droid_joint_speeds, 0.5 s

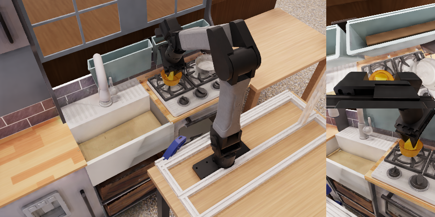R joints -5 96 62 -23 6 9, 379 -41 54, 54 -15 -83, -26 -96 0, 22. Camera -318 420 812, 56 -34 -75, -52 -85 0

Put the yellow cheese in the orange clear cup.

[0.00, -0.01, 0.02, -0.02, 0.00, 0.00, 0.44]
